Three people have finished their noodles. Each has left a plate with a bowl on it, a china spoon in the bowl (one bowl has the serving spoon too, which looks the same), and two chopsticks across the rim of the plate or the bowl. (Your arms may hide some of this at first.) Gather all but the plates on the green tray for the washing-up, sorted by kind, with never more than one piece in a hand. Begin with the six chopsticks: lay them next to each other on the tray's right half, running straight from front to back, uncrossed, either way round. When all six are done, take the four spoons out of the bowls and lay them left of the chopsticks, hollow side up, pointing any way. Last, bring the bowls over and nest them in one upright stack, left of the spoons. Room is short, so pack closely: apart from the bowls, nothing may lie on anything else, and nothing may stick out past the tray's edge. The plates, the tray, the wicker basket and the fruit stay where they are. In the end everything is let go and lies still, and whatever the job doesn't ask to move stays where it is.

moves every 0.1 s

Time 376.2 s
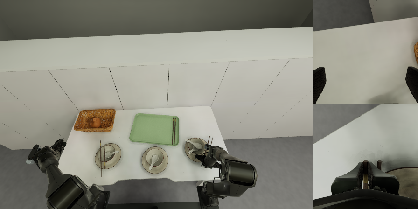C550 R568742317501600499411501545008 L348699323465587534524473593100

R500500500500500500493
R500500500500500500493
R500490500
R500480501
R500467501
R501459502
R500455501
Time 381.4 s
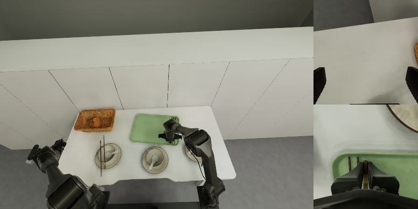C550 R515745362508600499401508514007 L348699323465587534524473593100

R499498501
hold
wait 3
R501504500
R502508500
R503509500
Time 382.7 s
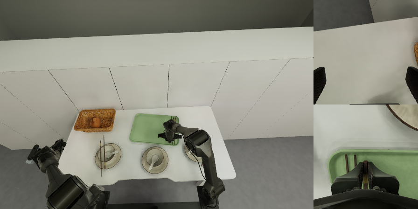C550 R514746363507600501401507514007 L348699323465587534524473593100

R504507496
R503506497
R503505497498500499514
R503504498499500500506
R502502499
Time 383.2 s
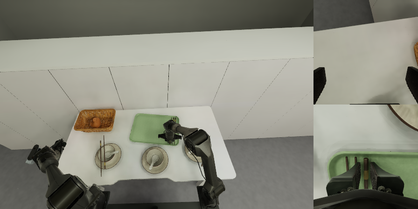C550 R514747362507600500401507514015 L348699323465587534524473593100

R502501499
R501501498
R500501498
hold
R499490499
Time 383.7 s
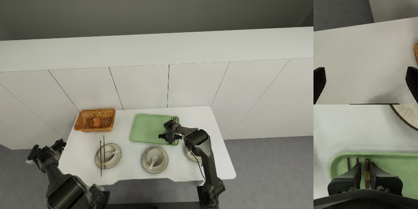C550 R515747362508600499401508514014 L348699323465587534524473593100

R497480499
R500467499501502502500
R502457499502503504500
R508454497503505507500
R513456493503506509500
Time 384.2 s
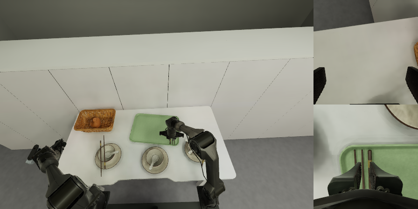C550 R517735362504600501402504517014 L348699323465587534524473593100

R520462488503507509500
R524466486502506509500
R527471485503506509500
R529473485504506509500
R530477484505506509500
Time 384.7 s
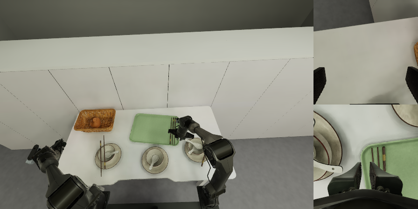C550 R529723355493600504404493526013 L348699323465587534524473593100

R531479485506506509500
R532483486506506509509
R533485486507506508509
R533487486508506508505
R534489486509506507500
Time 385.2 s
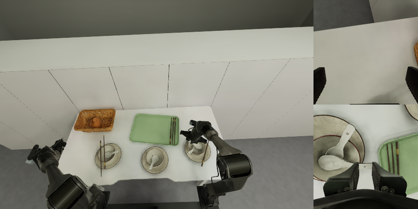C550 R544718348483598511408480534021 L348699323465587534524473593100

R534492487509506507494
R535494487510506506494
R535496487510506505500
R536498487511506504500
R536501487512506503500
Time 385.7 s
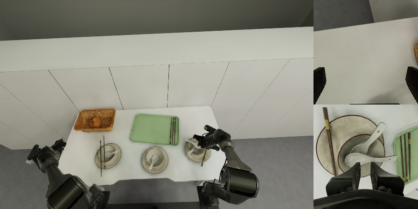C550 R560717341478595523414470541016 L348699323465587534524473593100

R536504487512506502500
R534509489513506501500
R532514490513506500500
R521509495510504499500
R512514500507502499500
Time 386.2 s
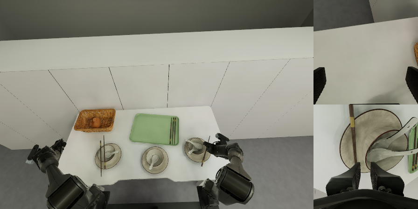C550 R572722336478590538418462543016 L348699323465587534524473593100

R507518502504502500500
R505522502503502500500
R504515502
R503513502
R502512503
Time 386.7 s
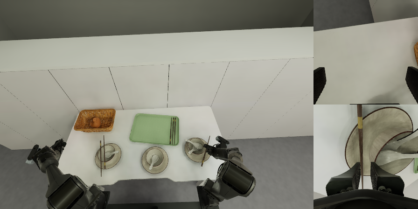C550 R574729336479589540418461543016 L348699323465587534524473593100

R500513502
R500511502
R500510502
R500509502
R500509502
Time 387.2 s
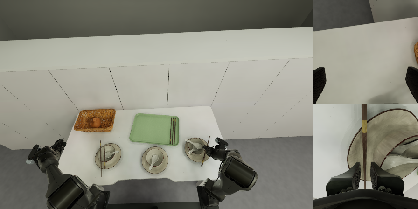C550 R574734336479589541419461543016 L348699323465587534524473593100

R500509502
R500506502
R500503501
hold
hold
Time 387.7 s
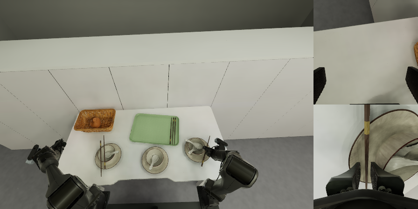C550 R574736336479589541418461543016 L348699323465587534524473593100

hold
R496509504
R492517506500500501500
R492518506
R494514505
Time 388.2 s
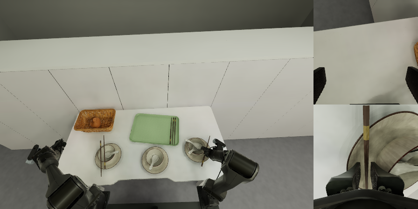C550 R572740337479589541419461544016 L348699323465587534524473593100

R496507503
R498503502
R498501501
hold
hold
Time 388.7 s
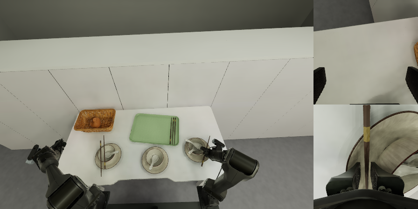C550 R572742337479589541419461544016 L348699323465587534524473593100

hold
hold
hold
R500500500500499500484
R500500500500499500484
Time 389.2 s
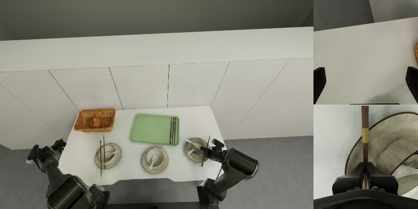C550 R571742337479589541419461543005 L348699323465587534524473593100

R500500500501500500495
hold
hold
R500489500
R501479500
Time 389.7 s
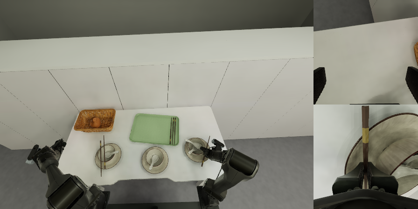C550 R571741337479589541419461543005 L348699323465587534524473593100

R501466501
R501458502
R501454501
R501453500
R496458504499499499496
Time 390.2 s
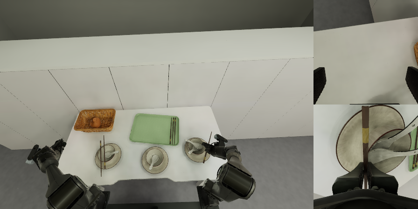C550 R571725338478588541419460542005 L348699323465587534524473593100

R491463508499499498496
R481476516498498496496
R473485522498497495496
R470492526499497494496
R471494530500497493496
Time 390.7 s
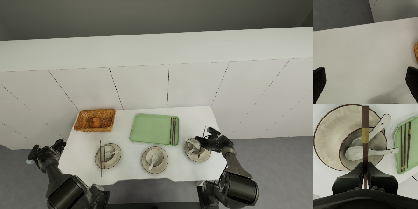C550 R560718344479591536415465539005 L348699323465587534524473593100

R471497531500497493496
R471498532500497493496
R470499532500497493496
R470500532501497493496
R470501532501497493496
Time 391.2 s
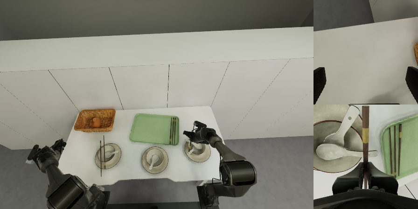C550 R546720354485594531409475534005 L348699323465587534524473593100

R469502533501496494496
R468503533501496494496
R468504532502496494496
R468506531501496494496
R469508530501496494496
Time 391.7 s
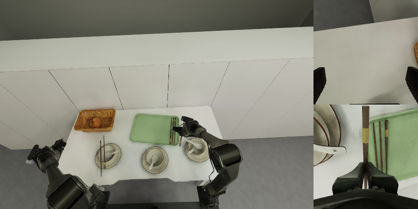C550 R532724366491595529405483528005 L348699323465587534524473593100

R470510529500496493496
R470512527500495493496
R472515526501496493496
R473518526501495494496
R482511518501497496496
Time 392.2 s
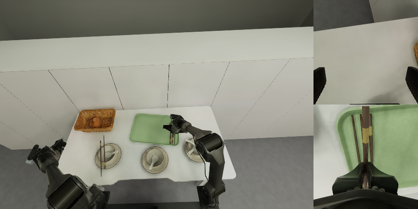C550 R520732375498596527402492521005 L348699323465587534524473593100

R486512516501498496496
R487512514501498496496
R487513515501498496496
R491507511502498497496
R494506509502498498496
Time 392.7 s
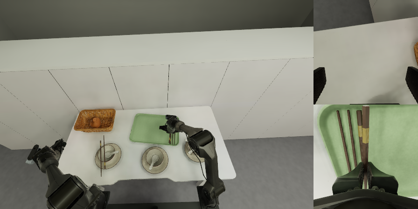C550 R515739379502597526402497517005 L348699323465587534524473593100

R496506508502498498496
R495506509
R494505509
R494503509503499499496
R494502510503499499496
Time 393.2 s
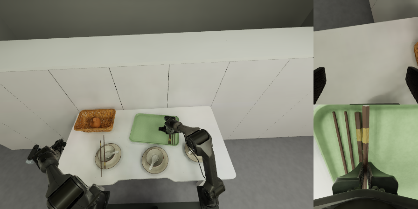C550 R514743379504597525401500516005 L348699323465587534524473593100

R494502510503499499496
R495502509503499500496
R496499508503499500496
R497497507503499501496
R497495507503499501496
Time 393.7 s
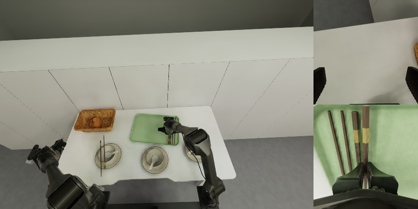C550 R514745380505597525401501515005 L348699323465587534524473593100

R497494507503499501496
R497494507
R497494507
R498495506
R499497504
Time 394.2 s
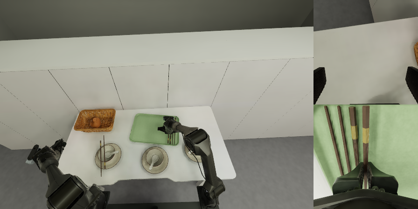C550 R513745381504596526401501514005 L348699323465587534524473593100

R499498502
R500498501
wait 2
R500503500
R500507500
R500508500
R501510498
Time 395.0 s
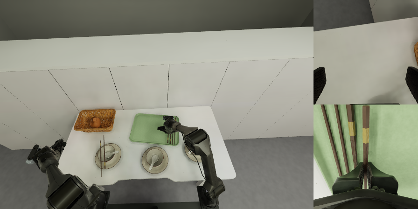C550 R512745383503596528401499513005 L348699323465587534524473593100

R502509497
R503507497
R503506496
R503506496
R503506496
R502506496
R502505496499501499514
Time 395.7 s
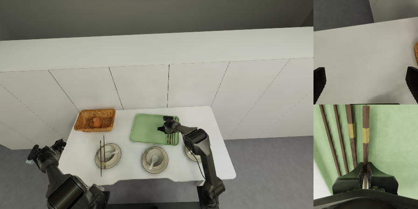C550 R513746382504596528401500513007 L348699323465587534524473593100

R502504497499501499509
R501502499499500500505
hold
hold
hold
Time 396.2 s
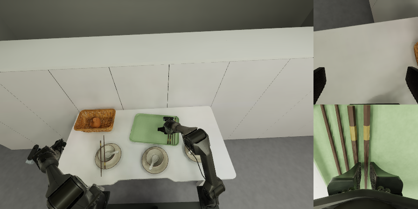C550 R513747382504596527401501513014 L348699323465587534524473593100

R499489499
R499479499
R493469496501500501500
R487461493502499503500
R476463488502497505500
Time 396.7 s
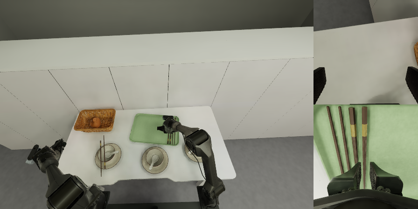C550 R511740380503596527401500513014 L348699323465587534524473593100

R469468484502496506500
R465475481502496507500
R464478479501496507500
R464481478501496507500
R463483478500496507500
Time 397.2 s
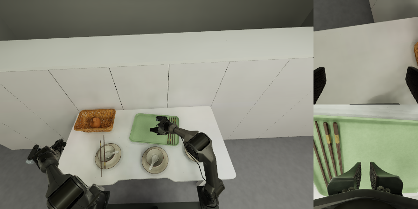C550 R497732372493596529401491505014 L348699323465587534524473593100

R463484477500497507500
R462484478500497508500
R461483479500497508508
R461483479500497509508
R460482480500497509505
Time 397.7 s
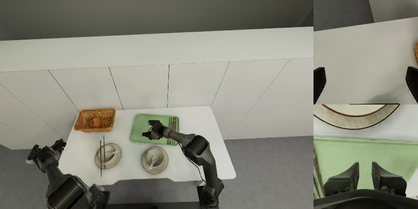C550 R482729362484595526401484499021 L348699323465587534524473593100

R459482480500497509500
R458483481500496509495
R458484480500496509494
R459486480499496509500
R459489479498497508500
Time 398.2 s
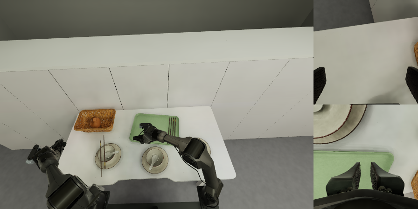C550 R466724354473593524404474493017 L348699323465587534524473593100

R459491479498497508500
R459491479497497507500
R459492478497496507500
R460492478497496507500
R461492477497496506500
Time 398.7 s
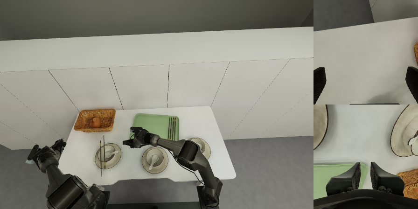C550 R450722345463591519407465488017 L348699323465587534524473593100

R461492477496496506500
R461492476496496506500
R462493476496496505500
R462494476496496505500
R462494476496496505500
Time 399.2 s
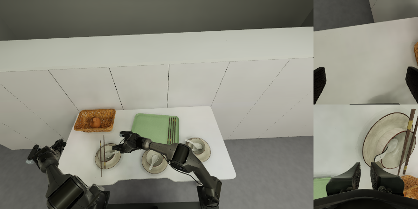C550 R434720335456589513411458484017 L348699323465587534524473593100

R462494476495496505500
R463494476495496505500
R463494475496496505500
R463494475496496505500
R475496482497497503500
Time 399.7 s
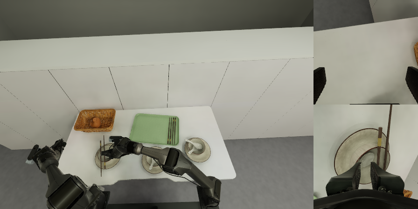C550 R418719326449586506415451481017 L348699323465587534524473593100

R478496484497497502500
R479497486497498502500
R479497487497498503500
R485497488497498502500
R491502491
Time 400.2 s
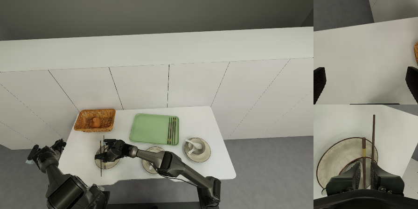C550 R411720322447585502417449479017 L348699323465587534524473593100

R495505495
R497507497
R496506498
R496505498
R496505497
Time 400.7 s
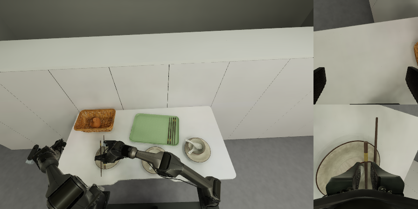C550 R410724321448585501416449480017 L348699323465587534524473593100

R496506497
R496505497
R497502498
R498500498
R498498498
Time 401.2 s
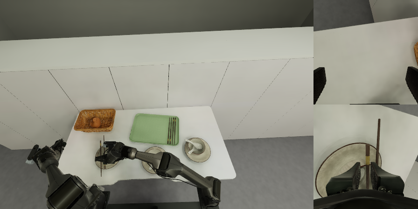C550 R410726321448585501416449480017 L348699323465587534524473593100

R498498498
R498497498
R499498499
R499498500
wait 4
R495505499500500501500
